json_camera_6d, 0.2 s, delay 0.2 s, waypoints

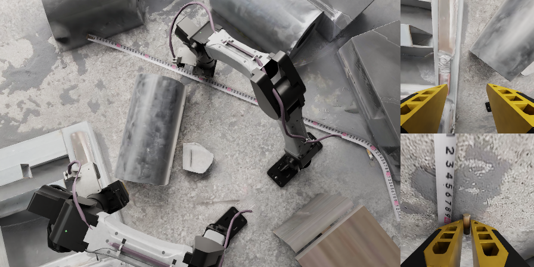R 17 -214 1006, 0 13 99, 21 -97 13, 10. L -243 165 766, -6 -1 100, 89 -45 5, 61. Camera 981, 0 -13 -99
{"right": {"position": [0.017, -0.214, 1.006], "rotation": [-0.977, -0.209, 0.032, 0.211, -0.969, 0.129], "gripper": 0.010}, "left": {"position": [-0.243, 0.165, 0.766], "rotation": [-0.446, -0.894, -0.033, 0.893, -0.447, 0.054], "gripper": 0.061}}

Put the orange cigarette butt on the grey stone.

{"right": {"position": [0.023, -0.209, 0.934], "rotation": [-0.976, -0.215, 0.035, 0.218, -0.966, 0.143], "gripper": 0.007}, "left": {"position": [-0.242, 0.165, 0.766], "rotation": [-0.448, -0.893, -0.034, 0.892, -0.449, 0.051], "gripper": 0.061}}
